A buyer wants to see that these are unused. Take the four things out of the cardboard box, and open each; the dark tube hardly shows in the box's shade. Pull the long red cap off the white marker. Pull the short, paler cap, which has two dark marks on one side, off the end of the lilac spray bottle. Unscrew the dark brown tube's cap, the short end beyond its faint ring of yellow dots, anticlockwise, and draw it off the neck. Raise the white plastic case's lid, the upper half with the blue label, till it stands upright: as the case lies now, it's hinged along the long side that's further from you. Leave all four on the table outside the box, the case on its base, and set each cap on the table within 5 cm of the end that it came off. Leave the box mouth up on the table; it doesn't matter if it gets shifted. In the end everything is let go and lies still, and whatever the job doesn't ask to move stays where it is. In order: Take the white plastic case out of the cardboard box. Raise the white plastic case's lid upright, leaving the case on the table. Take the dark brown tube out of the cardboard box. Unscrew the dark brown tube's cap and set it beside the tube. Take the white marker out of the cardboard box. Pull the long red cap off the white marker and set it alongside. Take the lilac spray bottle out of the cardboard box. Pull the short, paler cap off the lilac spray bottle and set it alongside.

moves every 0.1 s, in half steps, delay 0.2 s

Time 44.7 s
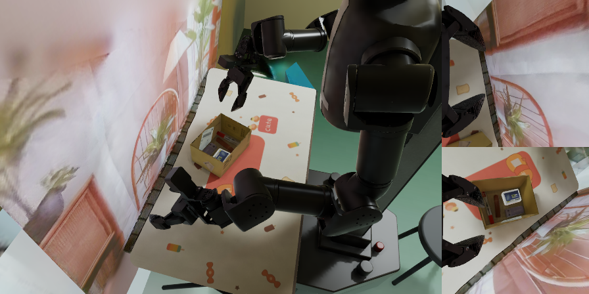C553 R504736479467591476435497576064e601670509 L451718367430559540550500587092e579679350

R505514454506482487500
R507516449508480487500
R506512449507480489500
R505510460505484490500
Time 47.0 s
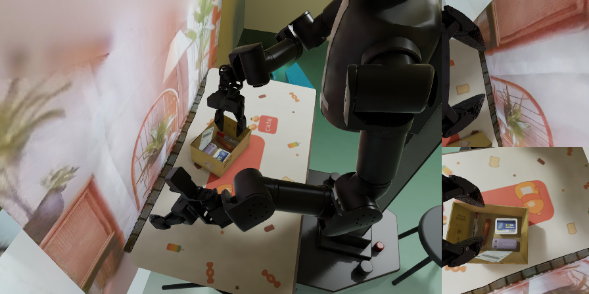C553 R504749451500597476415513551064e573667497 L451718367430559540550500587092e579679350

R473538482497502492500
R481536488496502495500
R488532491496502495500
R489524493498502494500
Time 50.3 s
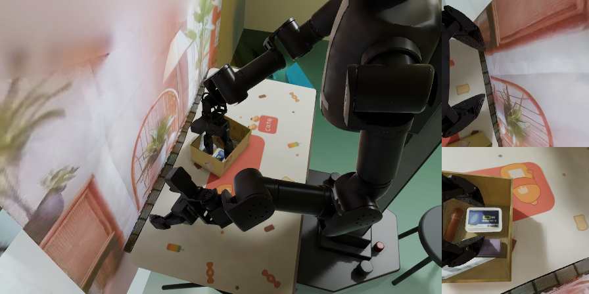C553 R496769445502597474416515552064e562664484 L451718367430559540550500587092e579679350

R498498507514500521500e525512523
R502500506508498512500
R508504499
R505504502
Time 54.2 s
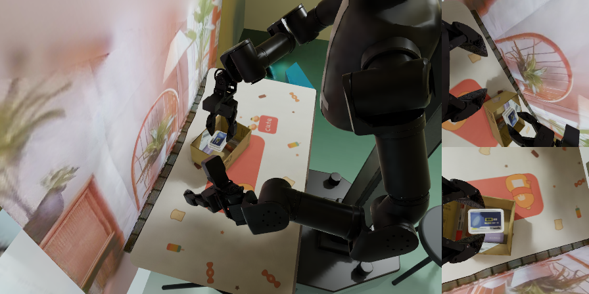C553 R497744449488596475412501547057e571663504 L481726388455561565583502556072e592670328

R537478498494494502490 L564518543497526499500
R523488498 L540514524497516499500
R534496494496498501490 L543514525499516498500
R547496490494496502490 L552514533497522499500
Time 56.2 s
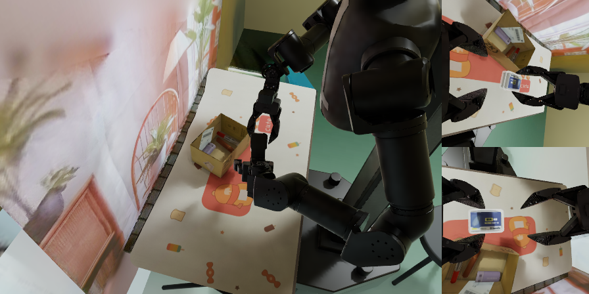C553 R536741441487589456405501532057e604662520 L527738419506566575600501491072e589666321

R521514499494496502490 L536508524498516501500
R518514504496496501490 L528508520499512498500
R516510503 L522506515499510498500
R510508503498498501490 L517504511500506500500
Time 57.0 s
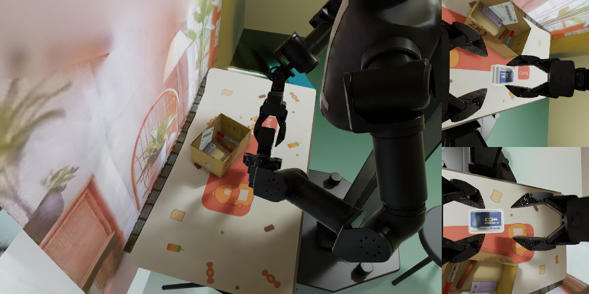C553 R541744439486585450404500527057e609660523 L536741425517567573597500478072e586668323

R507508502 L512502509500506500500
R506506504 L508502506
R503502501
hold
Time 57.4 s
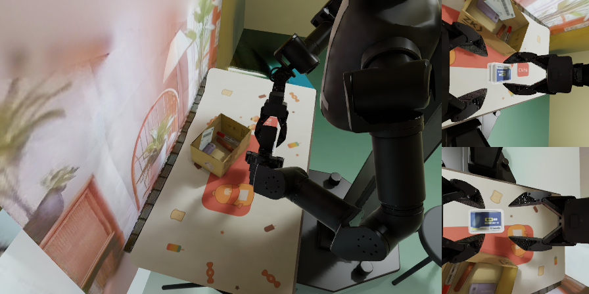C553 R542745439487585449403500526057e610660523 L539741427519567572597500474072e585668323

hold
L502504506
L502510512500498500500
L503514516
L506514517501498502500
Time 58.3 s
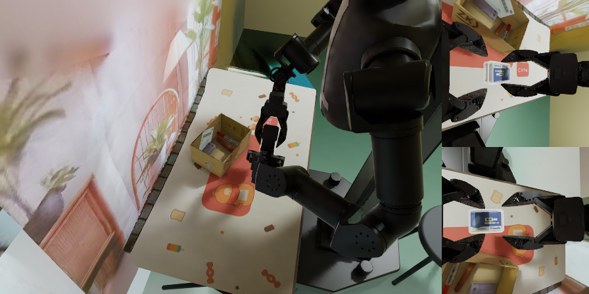C553 R542745439487585449403500526057e610660523 L540745430518567572597501476072e586670326

L503510509500498500500
L503508509
L501504504500498500470
L499500503501500502470
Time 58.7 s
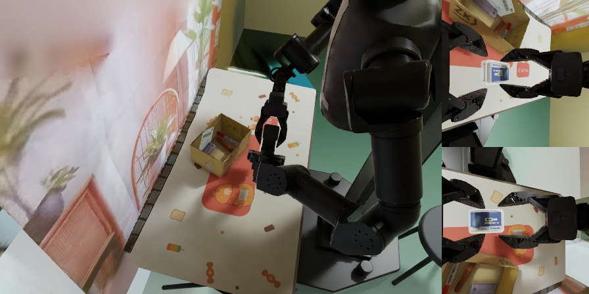C553 R542745439487585449403500526057e610660523 L541747432517567572597500477069e586670328

L498500501500500500477
L500500500500500500488
L500500500500500500488
L500500500500500500488
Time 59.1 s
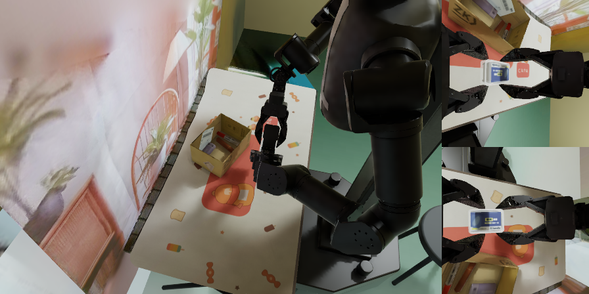C553 R542745439486585449403500526057e610660523 L540747432517567572597501477056e586670328

L500502500502502506490
R500500500499498498490 L498502501503504509490
R502500499498498494490 L497506499505508521490
R502498499497498492490 L495508498506510530490
R502498499497496491490 L495508498507512533490
R500498500497496491490 L490508497508514535490
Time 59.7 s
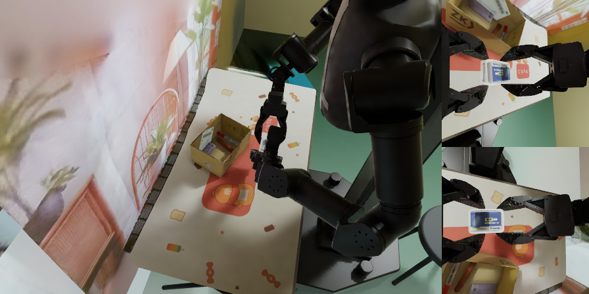C553 R542745440489585449403503525057e609660523 L540748432511566574595516472056e586669326

R497498499498496488490 L490508497509514537490
R498496501497496486490 L490506497509514537490
R498496501497494484490 L489506500508514535490
R498498501497494484490 L489506500508514535490
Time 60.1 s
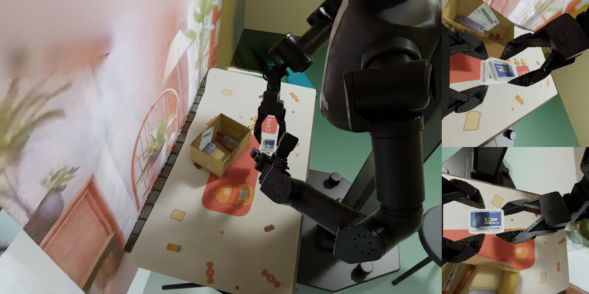C553 R543744440499584446403513521057e604660523 L538749432500562578582545465056e584667322

R496498501497494484490 L487504500506514536490
R498496501497494484490 L489504500508514535490
R496496501497494486490 L488502502508512535490
R496498499497496486490 L487502500508512535490
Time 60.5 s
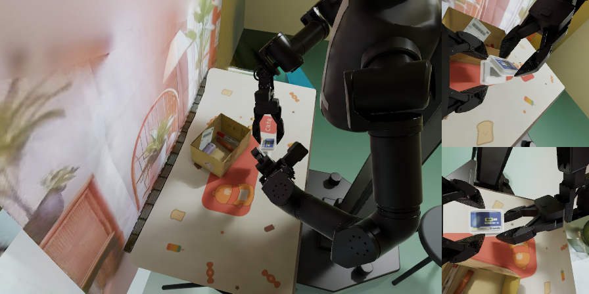C553 R543743440511582445404524516056e599661522 L535750432492557582563567461056e581667321

R496498501496496489490 L488500502508514535490
R496498501497496491490 L488500502508514535490
R496498501499496492490 L489498504508514535490
R496498499499498492490 L490500501507512533490
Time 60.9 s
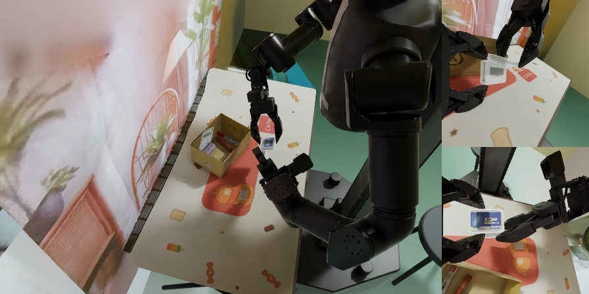C553 R543743440520580443406532513056e595661521 L533750433486549586540583460056e579667320

L492500503506508523490
R496500501499500496490 L496500501503506516490
L498500501503504508490
R496500499
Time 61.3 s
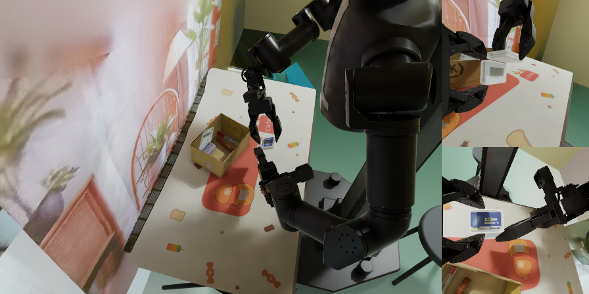C553 R543743440523579443407536512056e593661520 L532750433484543589524589461056e577667321

hold
hold
hold
R498500501500500500515
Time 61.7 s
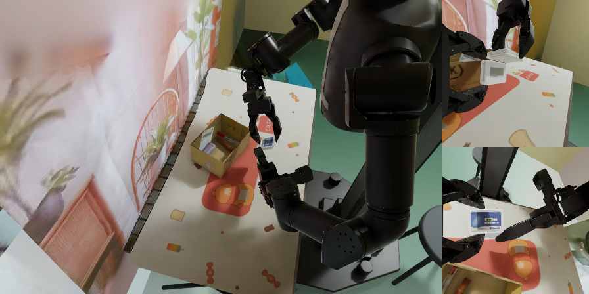C553 R542743440523579443407536512056e592661520 L531750433484543589523589461056e576667321

R498500501500500500515
R498500501500500500512
R500500500500500500505
hold
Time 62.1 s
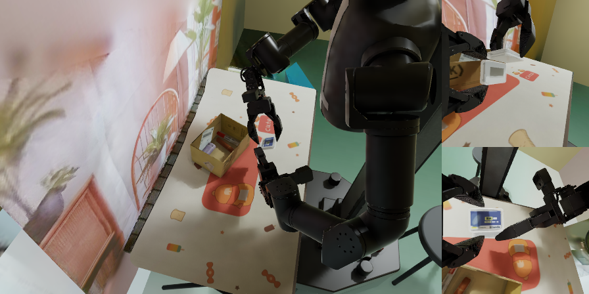C553 R542743440523579443407536512069e592661520 L532750433484543589523589462056e576667321

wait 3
R499488509 L499500496
R498474520 L498500494499498498490
R490464533503506501461 L496500470501492491490
R486458539504512501461 L494500447504488486490
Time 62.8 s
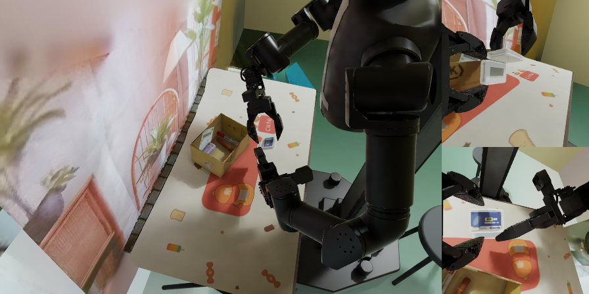C553 R542740442523579443408536512067e593660522 L531750432483542589525589462056e577666319

R486474528506524500469 L490508429506484481490
R488492515506532500487 L484512425507480476490
R499500503504520499500 L490512448503486484490
R496504501504522499500 L487512458505486483490
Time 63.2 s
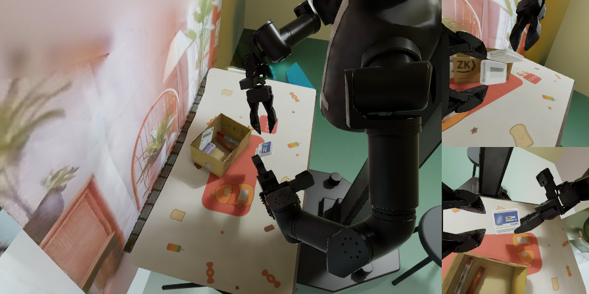C553 R539736447514581443411535528032e596658524 L529750421479540589540587470056e577664316

R490508501506532500500 L482512455509480476490
R493508498508538497500 L474520443507476472490
R493506498508538497500 L475518445507476472490
R490504497506538500500 L476518445507476472490
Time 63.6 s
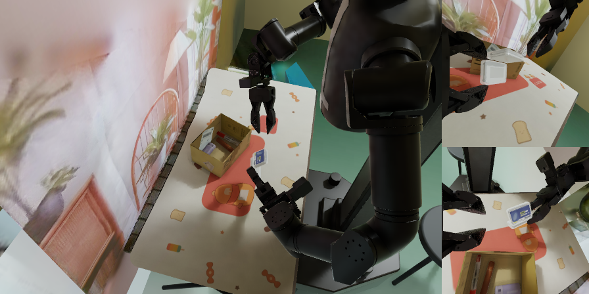C553 R538738449504584446419534548031e602662520 L525752412474539588556580481056e578663315

R491506499506538500500 L478518444507478472490
R493506498506538498500 L478520444507478472490
R491508499508538497500 L475520445508476474490
R489508500508540497500 L473518448508476474490
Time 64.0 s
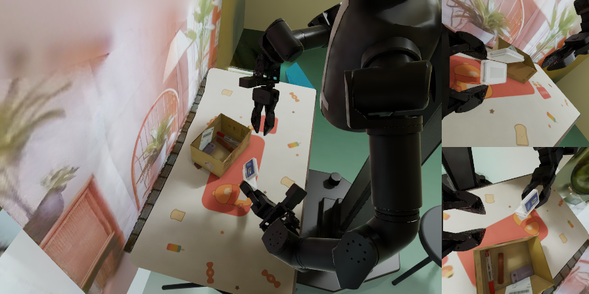C553 R535739449490587452435531570031e609669510 L521755401467540586574567497055e577663315

R489506500506540498500 L476518449507478472490
R484506503506538498500 L473516448508478474490
R479506505508538497500 L473516448508476474490
R465504516509540495500 L476516449509476471490
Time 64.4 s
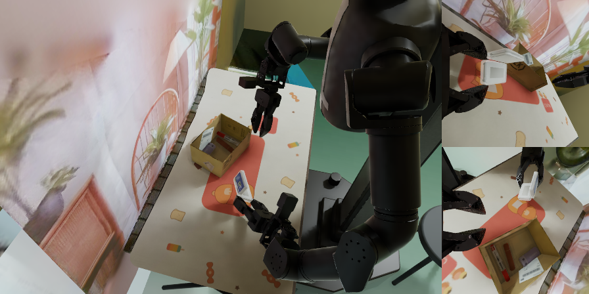C553 R532741449478589461457527586031e613675498 L515758391461542582585552514055e577663316

R449500524509546497500 L478516450510478473490
R437498526509550497500 L480518448508478474490
R441500520505546496500 L476516449508476474490
R446502517504542499500 L478516450509476471490
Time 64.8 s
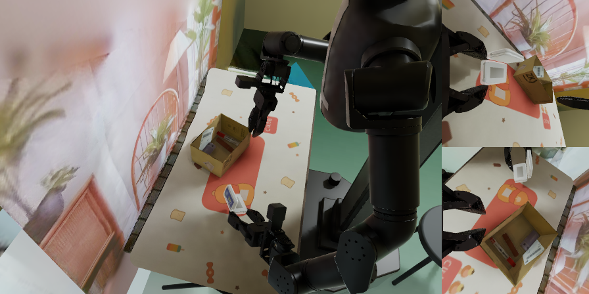C553 R524742453471592475483521596031e611677490 L510761380456545578589532532055e577664316

R448502516506540498500 L483518451509478471490
R451504513506540498500 L484522459509480476490
R450504513504538499500e477502470 L489528468507482478490
R450504515506538498500e477500502 L493534486506484481490
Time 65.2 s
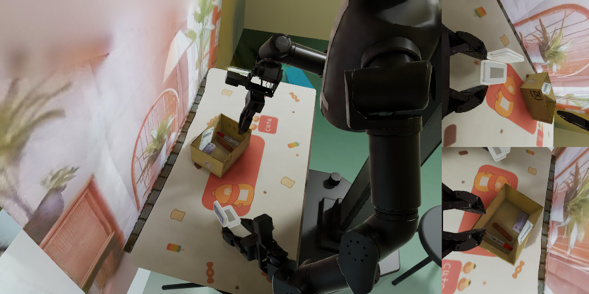C553 R512742457466593490516516597031e605679476 L505766369452549573586510550055e577665318

R453506517508536497500 L494536496505488485490
R462516511507534495500 L498528501503492490490
R467526507504536494500 L496518501502494495490
R482550504505534490500 L496506501501496497536
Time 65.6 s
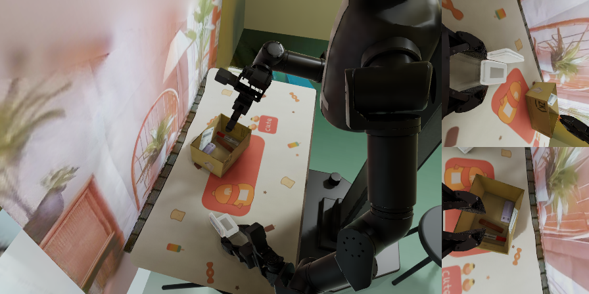C553 R503743461466594503539512591031e601679473 L505772368451552571583501556055e577667321

R497564503504528488500 L499502503500498500536
R503554501503518490500 L501500502500500500529
R503542503502516493500 L502502499500502500513
R501538504502514495500e485498512
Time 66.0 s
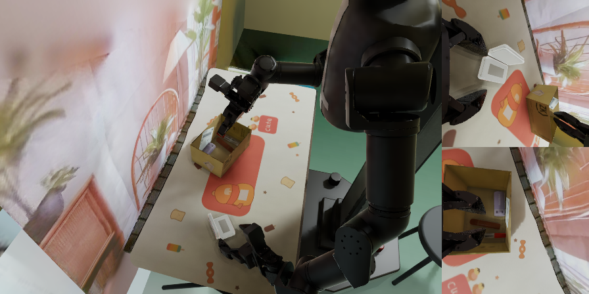C553 R501755463474596512560506580031e597679473 L504772368451552570582500557089e577668322

R504536501502512493500e484498514
R505530502502508495500
R501524504503508497500
R503518503503506497500
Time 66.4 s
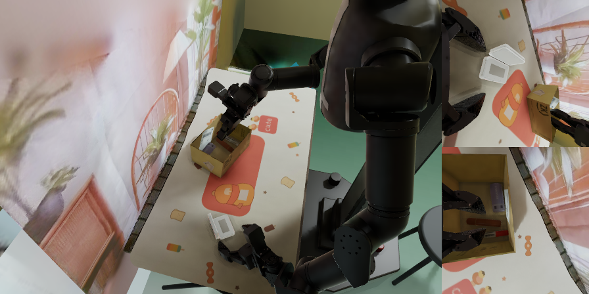C553 R501761463479597515567503574031e594678474 L504773368451552570582500557090e576668323

R501514497501504497500e485496522
R500514500499506498500e483496531
R503516508503504497500
R501516504503504497500
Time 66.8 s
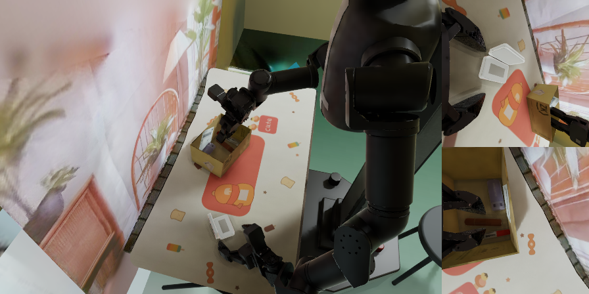C553 R501764463481597516570502571031e592678475 L504773368451552570582500557090e576668323

R500510500
R499504498e490496520
Re493496522
R502502506
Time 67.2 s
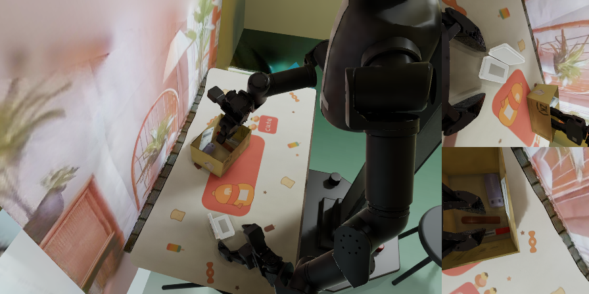C553 R502766463482597517572501569031e591677477 L504773368451552570582500557090e576668323

hold
hold
hold
hold
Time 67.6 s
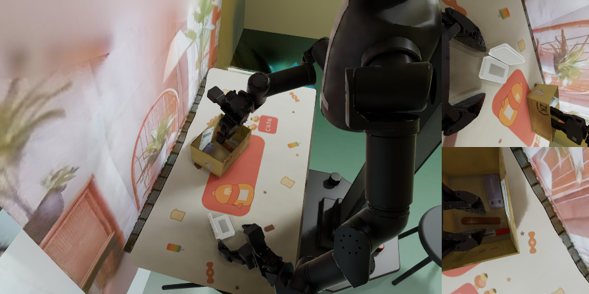C553 R502766464482597518571500570031e590677479 L504773368451552570582500557090e576668323

R500506500
R498512501499500498500
R496510501
R493508498e481494524
R493510498e478492529
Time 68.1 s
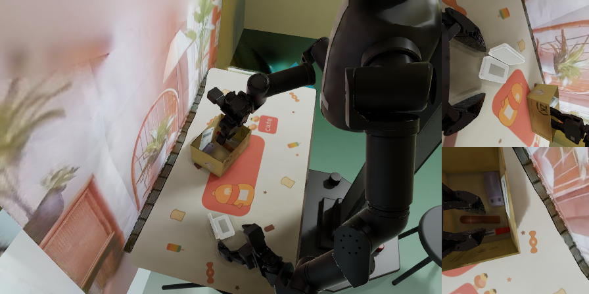C553 R502768464483597517572500570031e589677480 L504773368451552570582500557090e576668323

R496510506
R497512503
R497514503
R495510504e482492515
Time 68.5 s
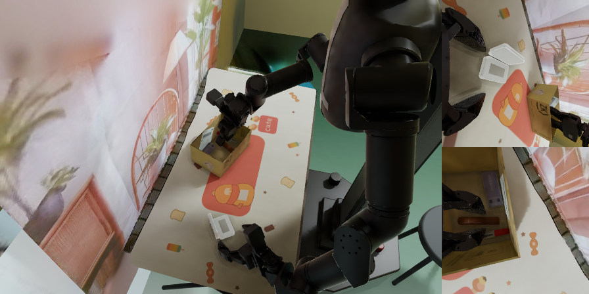C553 R501770464483597517571500570031e586676483 L504773368451552570582500557090e576668323

R494508500e481492517
R495510504
R499512503
R498510501
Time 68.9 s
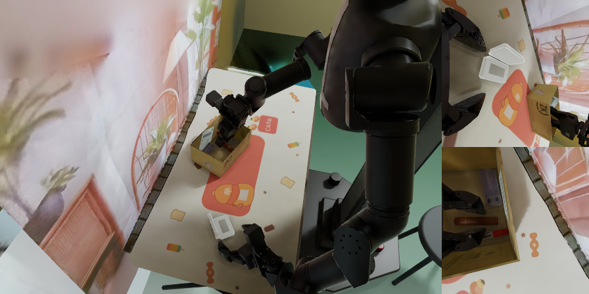C553 R501772464483597517571500570031e584675485 L504773368451552570582500557090e576668323

R500500500
R500500500
hold
hold
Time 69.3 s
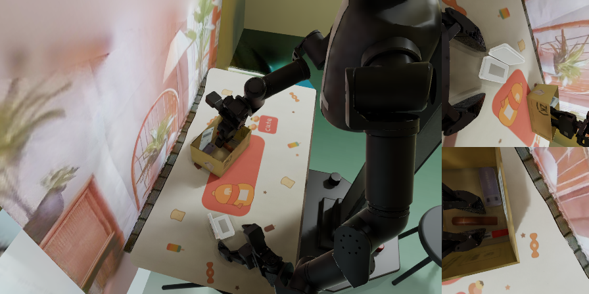C553 R501773464483597517571500570032e584675485 L504773368451552570582500557090e576668323

hold
R500498500
hold
R500496500
R500498500500500500478e489494517
R500498500500500500478e488492519
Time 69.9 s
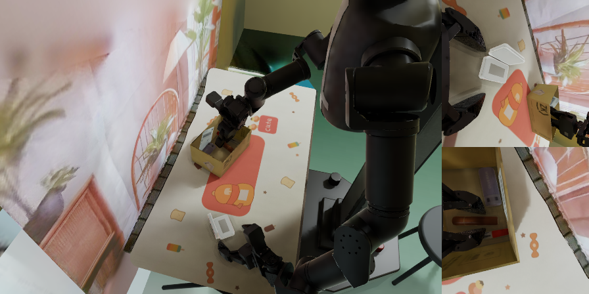C553 R501773464483597517572500570029e584675486 L504773368451552570582500557090e576668323

R497498503502498499484
R498498501500500500490
R499498498500500500490
R502500499500500500490
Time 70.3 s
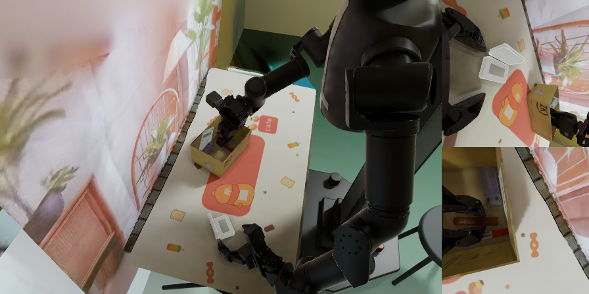C553 R500772464483597517571500570020e583674487 L504773368451552570582500557090e576668323

hold
hold
hold
hold
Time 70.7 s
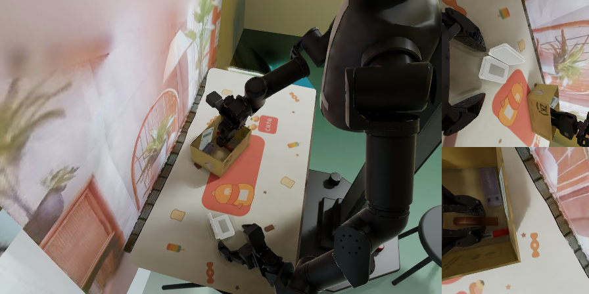C553 R501773464483597517571500570020e583674487 L504773368451552570582500557090e576668323

hold
R498494501 L508492487
R500490500 L514484474
R497480499 L531474462499502498500
R499474498497502499490 L541464460499506498500
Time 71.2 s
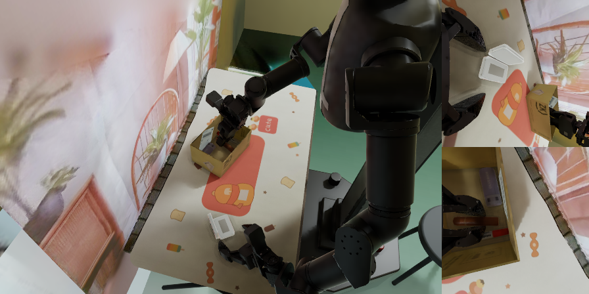C553 R500771464483597517571500570020e583674488 L505771366451551570582500557090e578666320

R501468497 L547464496500514500500
R501462497496502499490e501494527 L545466533499522503500
R501472497496502499490e498492526 L533474539501518502500
R496464499496502499490 L530482543498518507460
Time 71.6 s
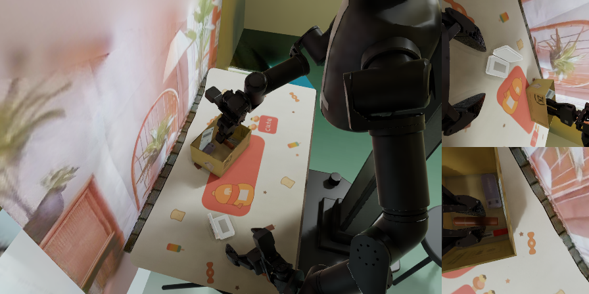C553 R501764464484598515573501569020e584674491 L514763366458551575588501548090e582660312

R498454494491504499490 L534486554494522513460
R495462498494504500490 L526488544497516510460
R497462499494504500490 L524490538495516517470
R499452492489506500490 L530492543491520524484
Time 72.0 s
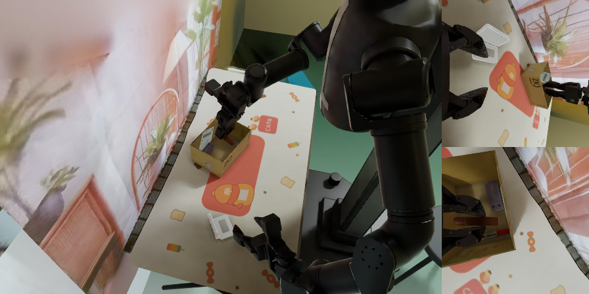C553 R500757464485598512574503567020e584673494 L518760374464550578592508538053e582659310

R496444495487508500490 L533490552493522528492
R501446496489508498490e501490527 L531490553493522528500
R510452499489508498490e505490532 L532490555491522529500
R513456502489506500490 L529488553492522530500
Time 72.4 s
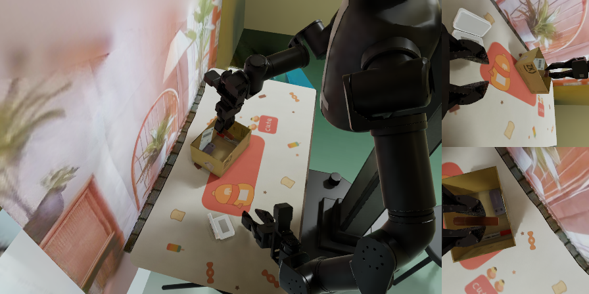C553 R501747462487599505578507563020e586672497 L524759383466549581593529522038e583659311

R528470501487508498490 L531488553493522530500
R537478504486510496490 L529488551493522528500
R549488506486510496490 L529488553493522528500
R554494509486510496490e544490542 L532488555491522529500
